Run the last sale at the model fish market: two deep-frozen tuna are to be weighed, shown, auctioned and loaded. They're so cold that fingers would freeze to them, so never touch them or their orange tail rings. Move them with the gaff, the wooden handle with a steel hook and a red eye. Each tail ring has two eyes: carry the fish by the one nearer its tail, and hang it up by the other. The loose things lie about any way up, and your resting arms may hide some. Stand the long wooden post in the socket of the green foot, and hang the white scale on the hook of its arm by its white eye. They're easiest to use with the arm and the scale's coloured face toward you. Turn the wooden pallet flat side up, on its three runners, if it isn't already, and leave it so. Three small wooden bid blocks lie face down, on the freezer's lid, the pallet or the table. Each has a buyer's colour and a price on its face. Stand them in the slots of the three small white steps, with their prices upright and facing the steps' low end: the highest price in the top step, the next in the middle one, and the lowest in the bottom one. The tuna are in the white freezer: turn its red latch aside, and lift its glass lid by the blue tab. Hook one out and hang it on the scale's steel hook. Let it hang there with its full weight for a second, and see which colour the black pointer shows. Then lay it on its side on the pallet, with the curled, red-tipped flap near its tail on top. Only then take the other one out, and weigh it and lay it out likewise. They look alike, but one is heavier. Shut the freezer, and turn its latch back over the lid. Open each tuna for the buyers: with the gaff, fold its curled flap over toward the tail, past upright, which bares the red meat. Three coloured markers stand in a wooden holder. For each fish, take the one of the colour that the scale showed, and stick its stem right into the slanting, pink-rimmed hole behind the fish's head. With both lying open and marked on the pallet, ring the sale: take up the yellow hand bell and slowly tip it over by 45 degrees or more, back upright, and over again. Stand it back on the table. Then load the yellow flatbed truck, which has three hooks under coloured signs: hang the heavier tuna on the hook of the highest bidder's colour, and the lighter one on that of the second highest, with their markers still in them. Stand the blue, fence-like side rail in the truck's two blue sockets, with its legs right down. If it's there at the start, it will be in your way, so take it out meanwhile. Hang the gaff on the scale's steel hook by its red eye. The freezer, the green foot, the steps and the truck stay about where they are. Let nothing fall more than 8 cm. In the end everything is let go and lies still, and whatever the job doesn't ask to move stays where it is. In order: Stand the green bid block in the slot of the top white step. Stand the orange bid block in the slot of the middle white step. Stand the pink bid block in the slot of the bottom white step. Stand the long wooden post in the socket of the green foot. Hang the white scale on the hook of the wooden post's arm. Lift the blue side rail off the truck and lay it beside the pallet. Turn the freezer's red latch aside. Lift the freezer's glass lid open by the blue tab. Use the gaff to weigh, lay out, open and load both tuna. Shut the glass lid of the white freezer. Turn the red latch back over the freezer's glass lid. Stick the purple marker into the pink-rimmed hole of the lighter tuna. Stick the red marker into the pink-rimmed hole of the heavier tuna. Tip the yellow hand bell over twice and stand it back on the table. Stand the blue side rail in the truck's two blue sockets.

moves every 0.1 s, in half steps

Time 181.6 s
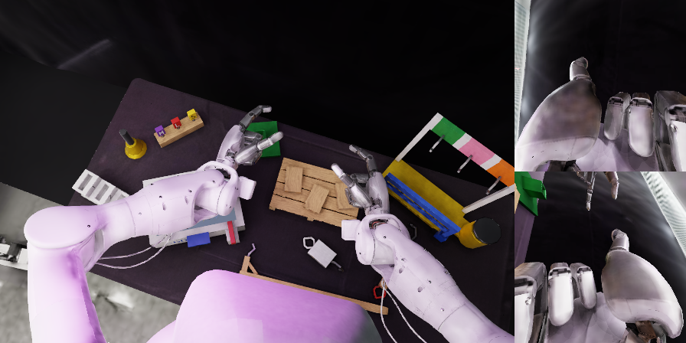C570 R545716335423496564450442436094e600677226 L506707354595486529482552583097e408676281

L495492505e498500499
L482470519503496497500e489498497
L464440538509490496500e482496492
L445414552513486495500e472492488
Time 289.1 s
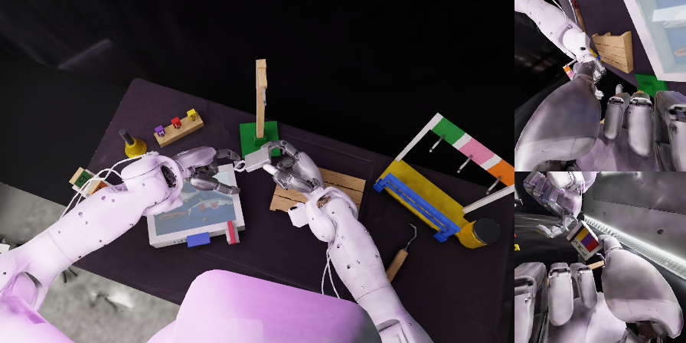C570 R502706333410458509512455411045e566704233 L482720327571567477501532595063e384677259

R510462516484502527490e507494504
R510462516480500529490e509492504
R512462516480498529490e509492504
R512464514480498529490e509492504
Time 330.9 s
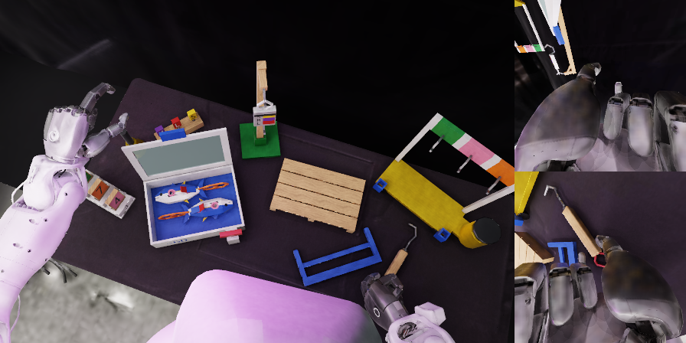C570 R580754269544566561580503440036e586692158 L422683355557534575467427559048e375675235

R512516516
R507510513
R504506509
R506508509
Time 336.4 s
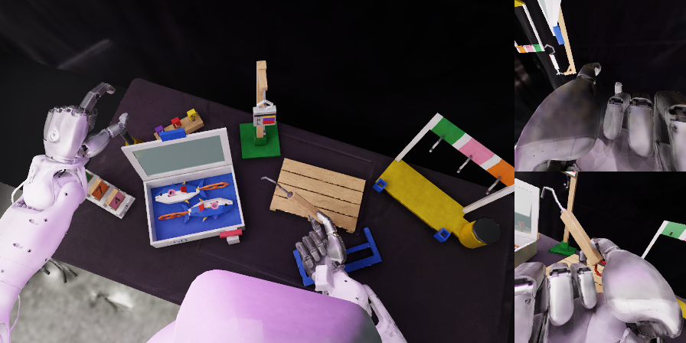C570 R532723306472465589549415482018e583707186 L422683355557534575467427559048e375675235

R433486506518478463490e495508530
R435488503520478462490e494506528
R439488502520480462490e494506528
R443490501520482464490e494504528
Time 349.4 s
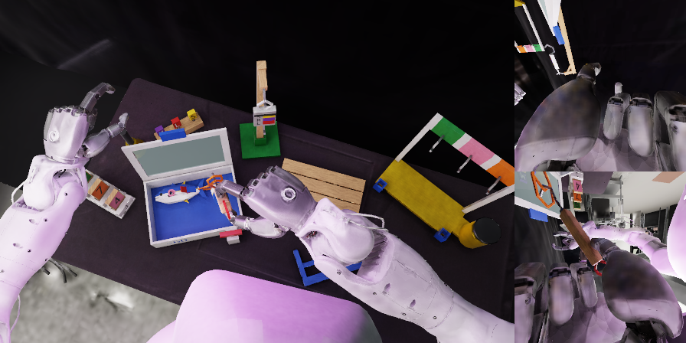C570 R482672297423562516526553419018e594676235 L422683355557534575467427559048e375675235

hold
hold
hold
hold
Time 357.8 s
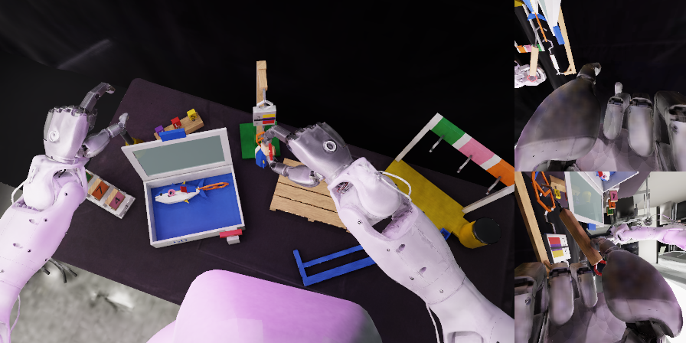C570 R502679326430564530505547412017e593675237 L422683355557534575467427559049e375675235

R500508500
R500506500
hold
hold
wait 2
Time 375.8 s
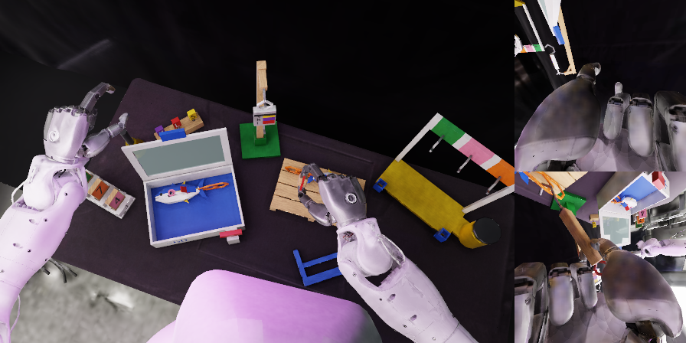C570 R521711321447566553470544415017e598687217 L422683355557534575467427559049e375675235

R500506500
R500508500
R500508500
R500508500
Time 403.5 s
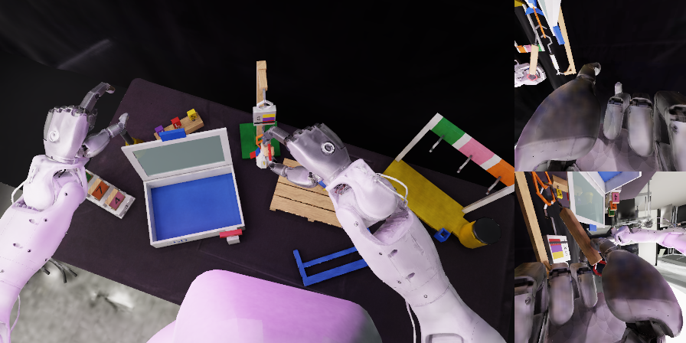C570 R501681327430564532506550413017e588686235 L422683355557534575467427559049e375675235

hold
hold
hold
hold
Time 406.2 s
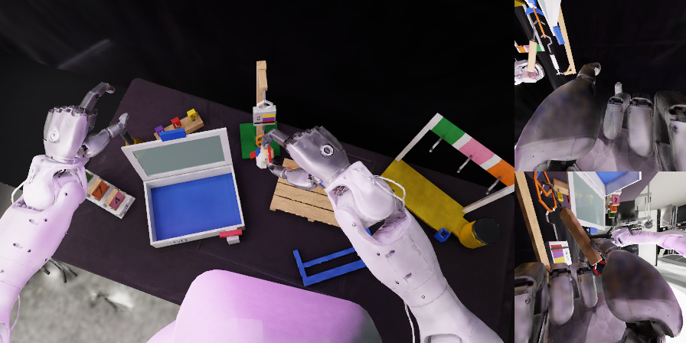C570 R502684327430564532506549413017e587687234 L422683355557534575467427559049e375675235

hold
hold
hold
hold
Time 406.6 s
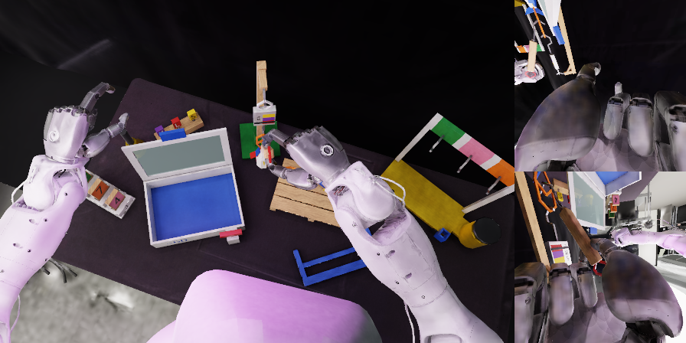C570 R502684327430564532506549413017e587687234 L422683355557534575467427559049e375675235

hold
hold
hold
R500492500
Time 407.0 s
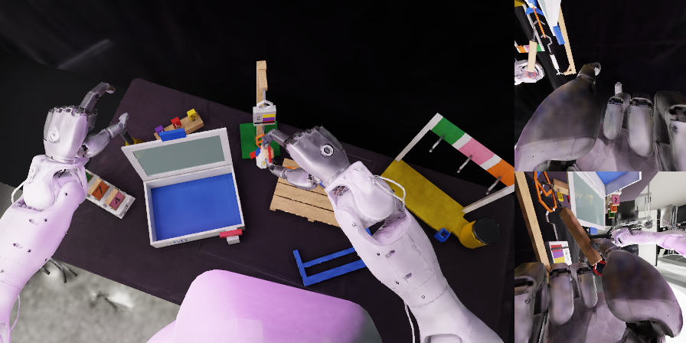C570 R502683327430564532506549413017e587687234 L422683355557534575467427559049e375675235

R500484500499500502490
R500482500
R498482500500502500490
R498480499
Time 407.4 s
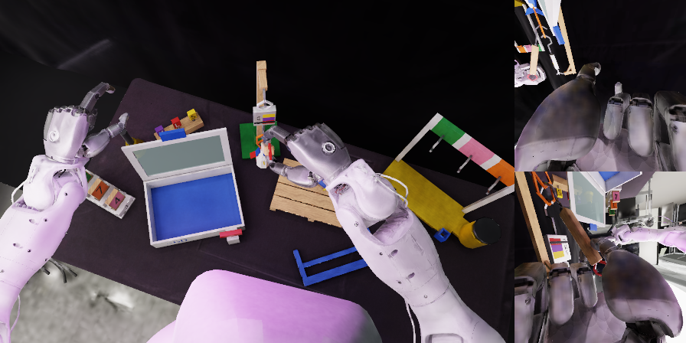C570 R501680327430564532505549413017e588686235 L422683355557534575467427559049e375675235

R500480498
R500484500
R500484500
R500484500
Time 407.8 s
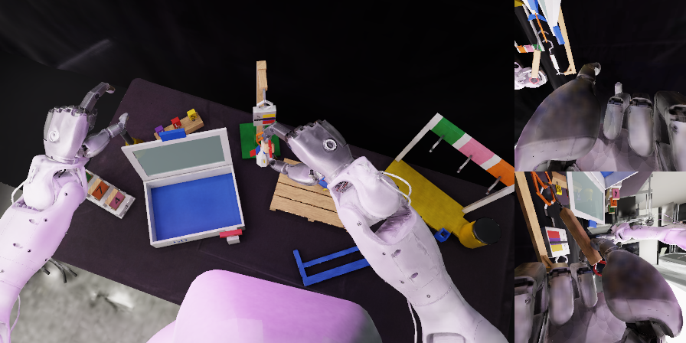C570 R502676327430564532505549413017e588685236 L422683355557534575467427559049e375675235

R500486500
R498484499
R498480499500502500490
R500476500
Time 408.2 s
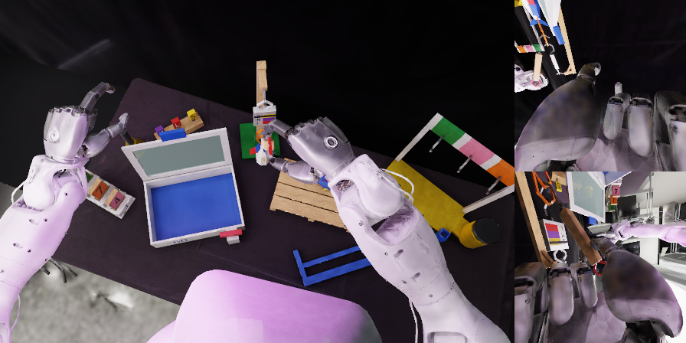C570 R501673327430564533504549413017e588684237 L422683355557534575467427559049e375675235

R500476500
R499484494
R500490490
R501496487
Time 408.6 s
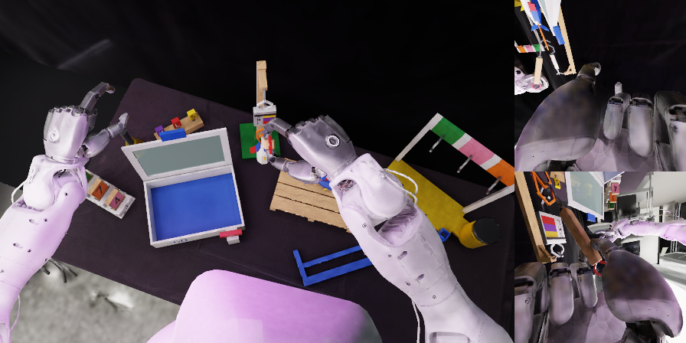C570 R501670325430564533504549413017e588684237 L422683355557534575467427559049e375675235

R501498485
R503498487
R502500493
R501500494
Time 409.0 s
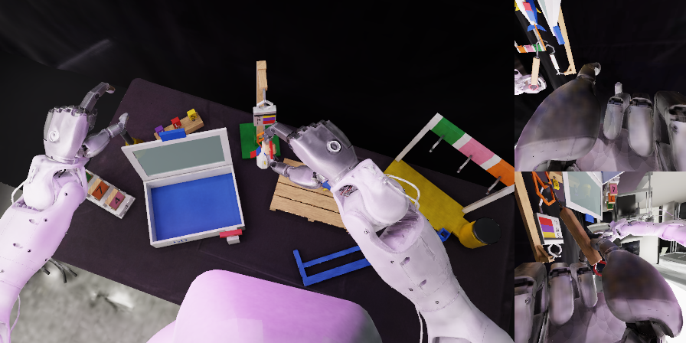C570 R502670323430564533504549413017e589684235 L422683355557534575467427559049e375675235

R500498490
R501498494
R501500494
R500500492
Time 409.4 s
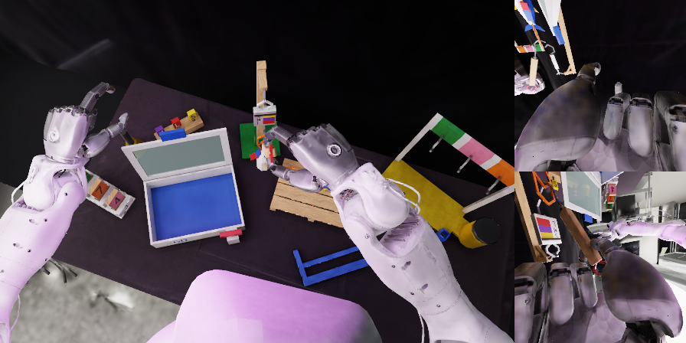C570 R502669322430564533504549413017e590684234 L422683355557534575467427559049e375675235

R500498492
R500498492
R501500494
R501500496
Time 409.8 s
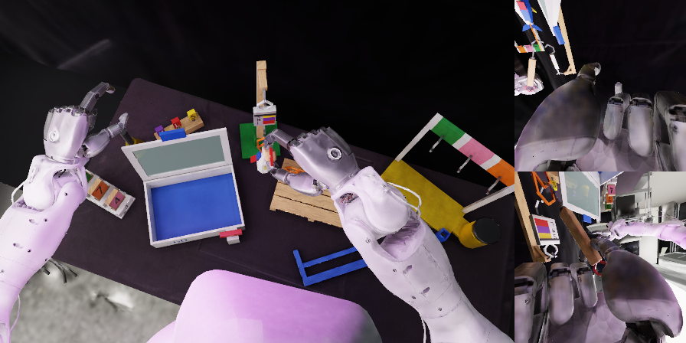C570 R502669320430564533504549413017e591684233 L422683355557534575467427559049e375675235

R501498494
R501498494
R501500494
R501500494
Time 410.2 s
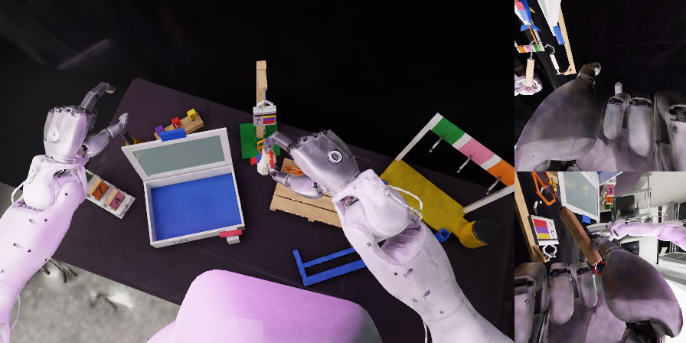C570 R502669319430564533504549413017e591685232 L422683355557534575467427559049e375675235

R501500494
R501500494
R501498494
R501498494
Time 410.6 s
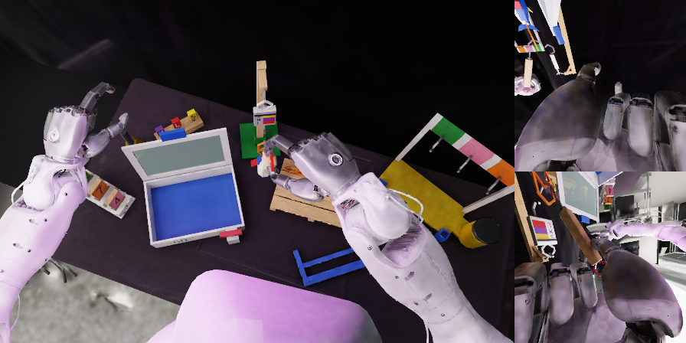C570 R502669317430564533504549413017e592685231 L422683355557534575467427559049e375675235

R501500496
hold
hold
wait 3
R501502487502510500490
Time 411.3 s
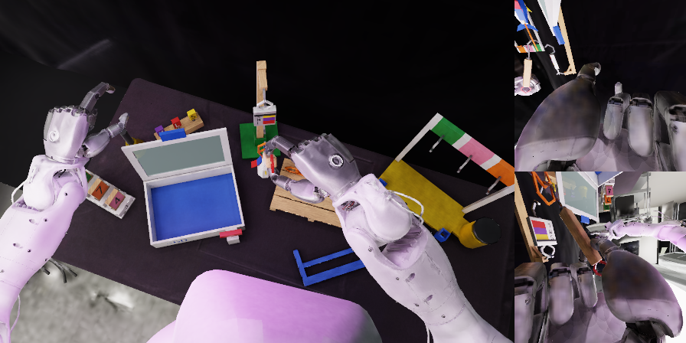C570 R502670316431564534503549413017e592685230 L422683355557534575467427559049e375675235

R503506477504520499490
R504506481504516499490
R502506483504514499490
R502506481504516501490
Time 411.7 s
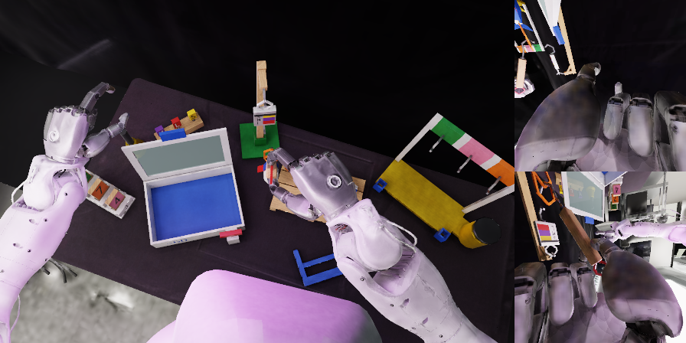C570 R502671312436563545492552415017e594687226 L422683355557534575467427559049e375675235

R502504483502514501490
R503504485502512500490
R501506485502512500490
R501506487502512500490
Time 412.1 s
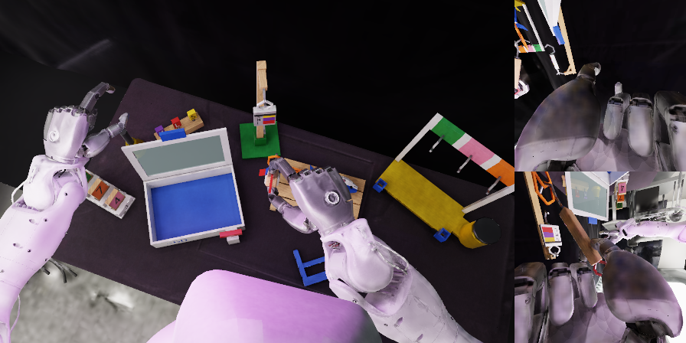C570 R502672309440562551484553417017e594689223 L422683355557534575467427559049e375675235

R501504487504510499490
R501502494e485524489
R501502496500504500490e481528490
R500506492500506500490
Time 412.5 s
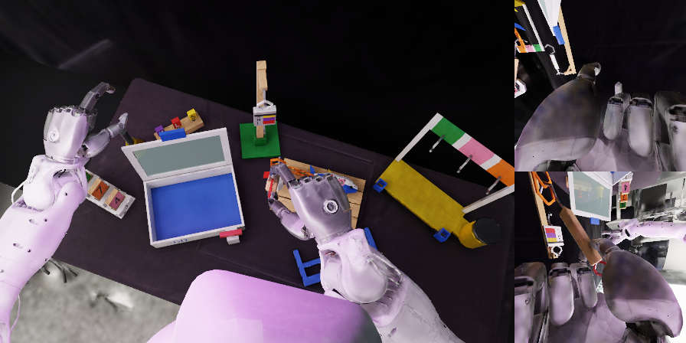C570 R503673307444562555479554419017e591694221 L422683355557534575467427559049e375675235

R500506492502506500490
R501504494502506500490
R502504493502506500490e478530485
R501504494e471538482
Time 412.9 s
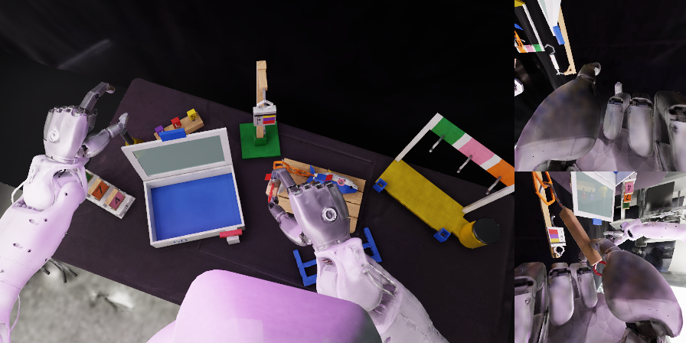C570 R503673306447561558476556420017e589697219 L422683355557534575467427559049e375675235

R499504494500504500490
R501504494
R501504494502504500490
Re472530486
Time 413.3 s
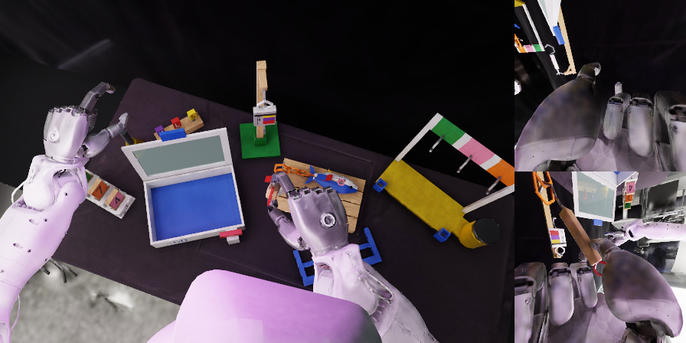C570 R503674304448561560474556421017e587700217 L422683355557534575467427559049e375675235

R500504500e466534486
R498508499
R500506500
R500506500
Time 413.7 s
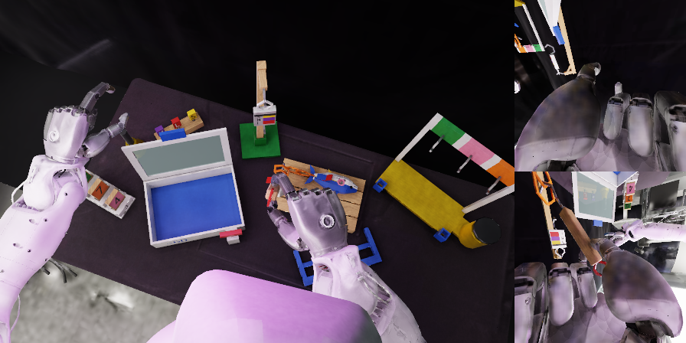C570 R503676304448560561474556421017e583704214 L422683355557534575467427559049e375675235

R500506500e483516490
R500506500e481518490
R500504500
hold
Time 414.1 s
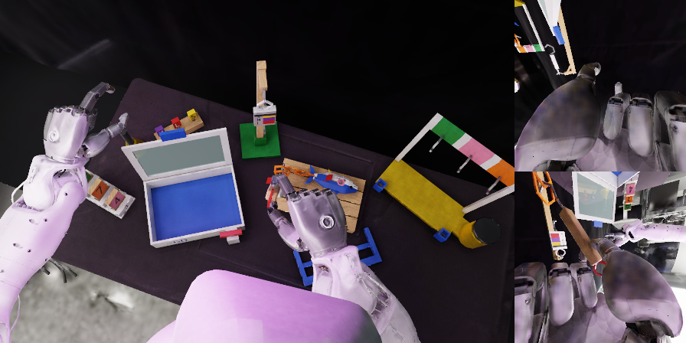C570 R503677304448560561474556422017e581706213 L422683355557534575467427559049e375675235

hold
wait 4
R500512500
R500522500
R506518499
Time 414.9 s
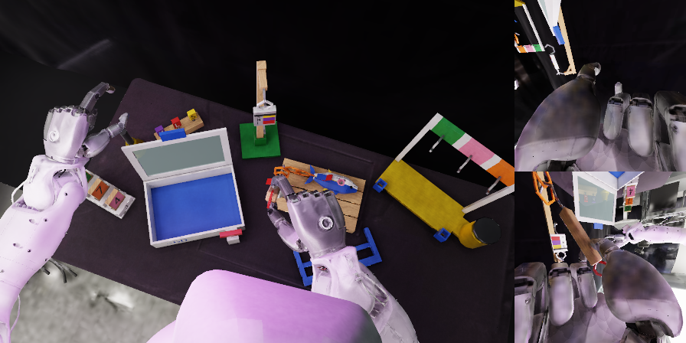C570 R503679304448561561474556422017e582706211 L422683355557534575467427559049e375675235

R510512498
R516508496498500500490
R519506495
R519504495
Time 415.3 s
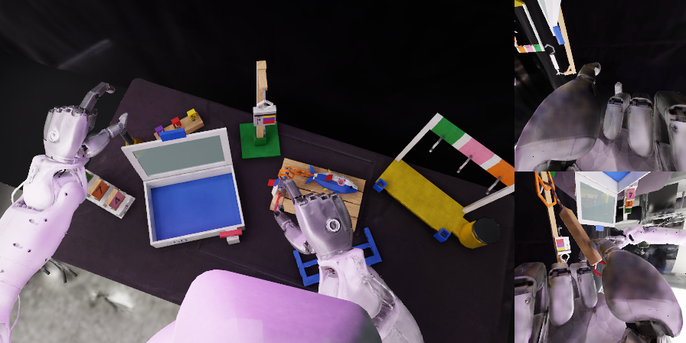C570 R507681303448561560474556421017e584705208 L422683355557534575467427559049e375675235

R519502495
R518502496498500500490
R518502496e503500487
R518504496
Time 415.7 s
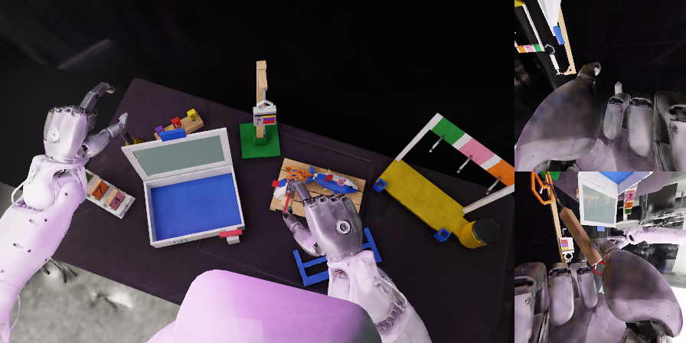C570 R511681302448561560474555421017e586704205 L422683355557534575467427559049e375675235

R518506496
R518504496498500500490
R518504496
R518504496
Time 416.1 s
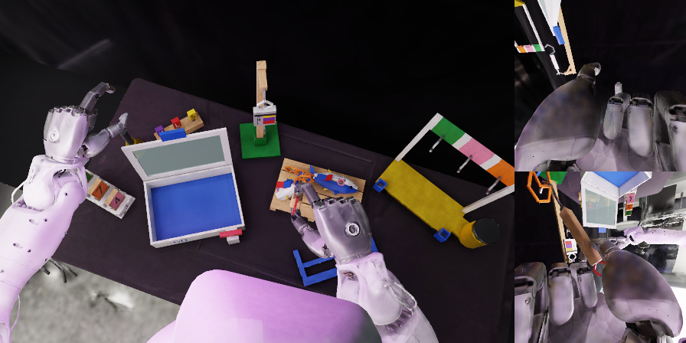C570 R515682302448562559474555420017e588703202 L422683355557534575467427559049e375675235

R518506496498500500490
R518506496
R516506496
R516506496498500500490
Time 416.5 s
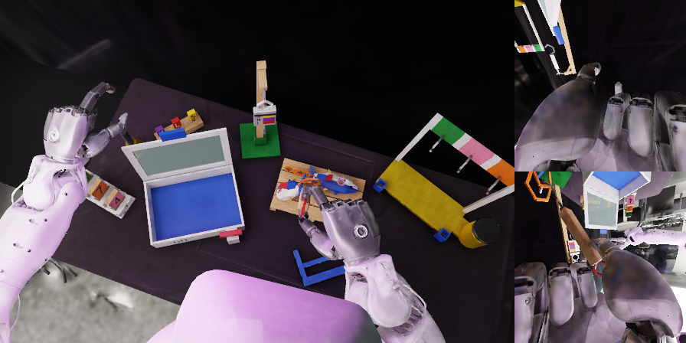C570 R519683301448562559473554420017e590701198 L422683355557534575467427559049e375675235

R516506496
R518508496
R519510495498500500490
R518510496
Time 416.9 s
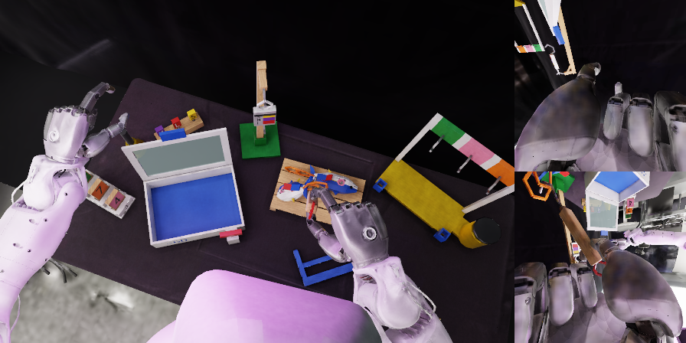C570 R522685300448563558473553419017e592700195 L422683355557534575467427559049e375675235

R518510496e502498483
R518510496498500500490
R518512496
R518512496499500502490
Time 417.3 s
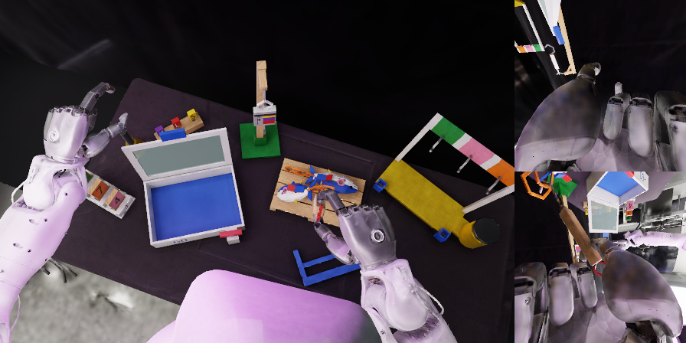C570 R526687299448563558473552419017e594698191 L422683355557534575467427559049e375675235

R516512496
R516512496
R516512496498500500490
R516514496
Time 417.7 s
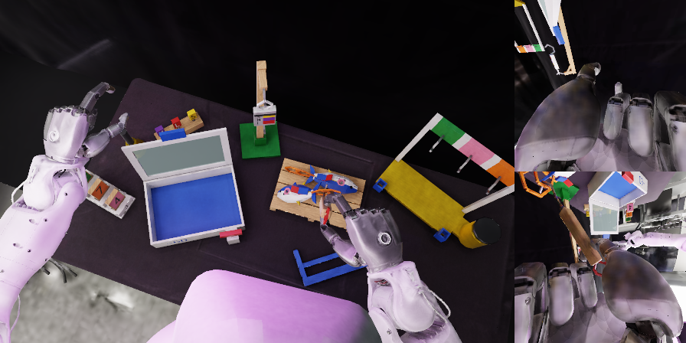C570 R530690298448563557473551419017e595697188 L422683355557534575467427559049e375675235

R516514498498500500490
R514514499
R514514497
R514514497498500500490
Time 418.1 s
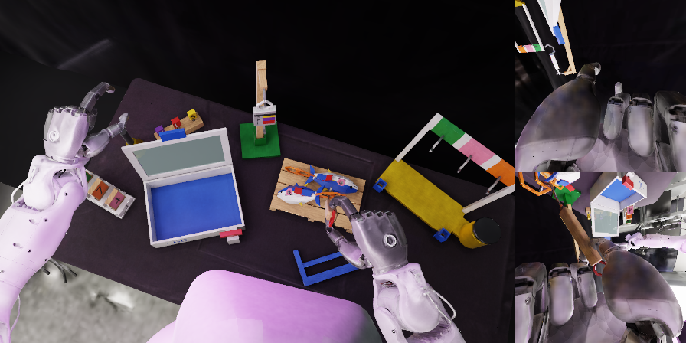C570 R533693298448564557473550418017e596695185 L422683355557534575467427559049e375675235

R514514497
R512516497
R512516499498500500490
R512516499
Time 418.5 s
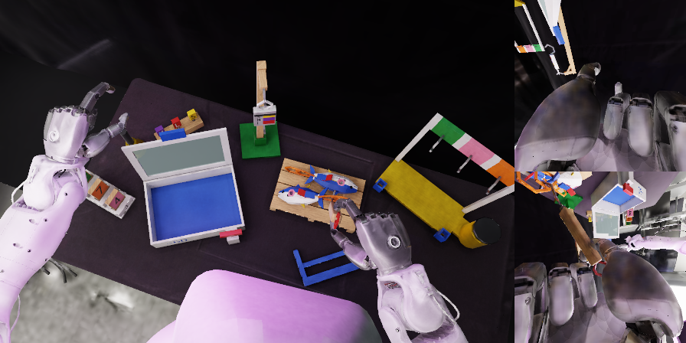C570 R535696297448564556473549417017e597694184 L422683355557534575467427559049e375675235

R512516497499500502490
R510516498
R510516498
R510516500498500500490
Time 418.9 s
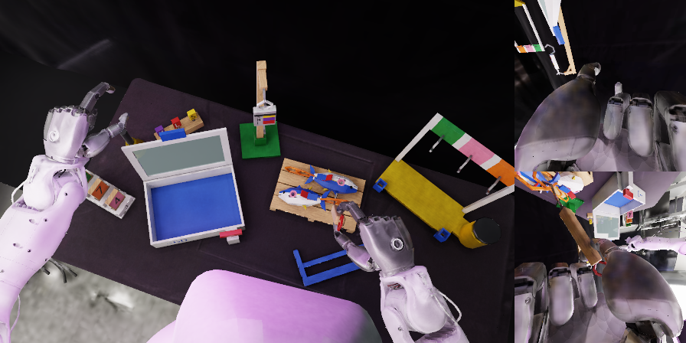C570 R538699297447564555472549417017e597693182 L422683355557534575467427559049e375675235

R508516500
R508518498
R508518498498500500490
R508518500
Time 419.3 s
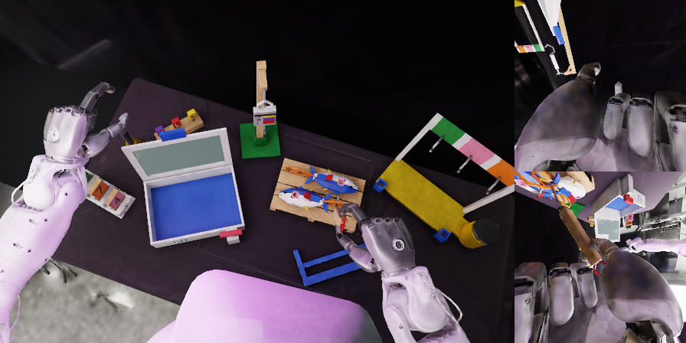C570 R540704297447565555472547416017e597693181 L422683355557534575467427559049e375675235

R506518501
R502510500
R502508500498500500490
R504512499
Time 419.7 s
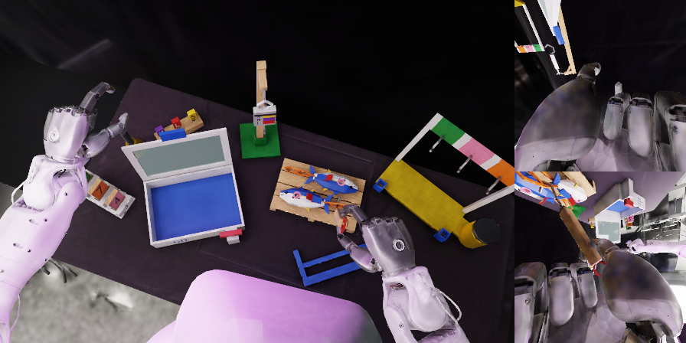C570 R541706297447565554472547416017e597693181 L422683355557534575467427559049e375675235

R504512499
R502510500
R502510500
R502510500
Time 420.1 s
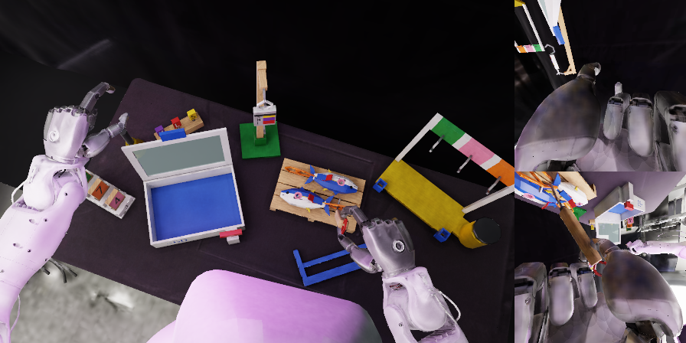C570 R541708297447565554472547416017e597693180 L422683355557534575467427559049e375675235

R502510500
R502510500498500500490
R500506500
R500504500
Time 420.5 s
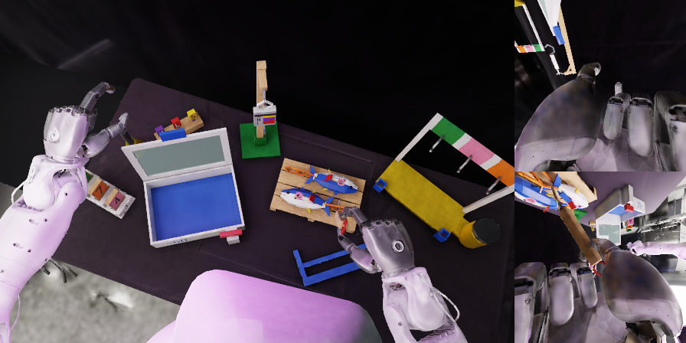C570 R542710297447566553472546416017e597693180 L422683355557534575467427559049e375675235

R500506500
R500508500
R500506500
R500506500
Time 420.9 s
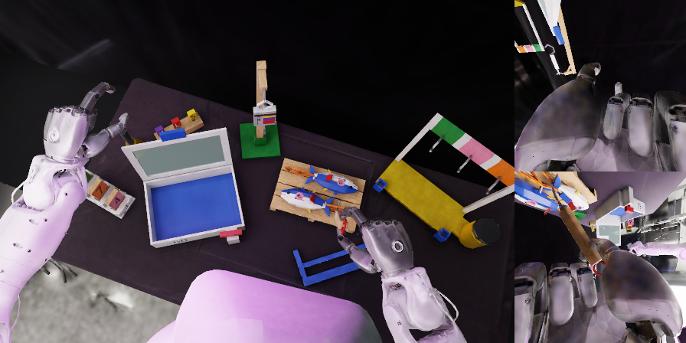C570 R542711297447566553472546416017e596693180 L422683355557534575467427559049e375675235

R500506502
R500506500
R500506500
R500508500
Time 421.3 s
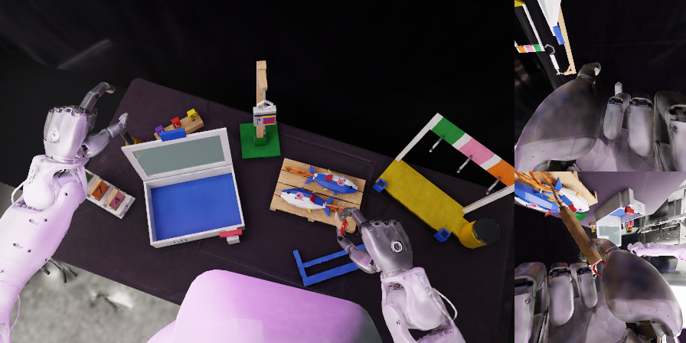C570 R542713297447566553472546416017e596694180 L422683355557534575467427559049e375675235

R500506500
R500506500
R500504500
hold
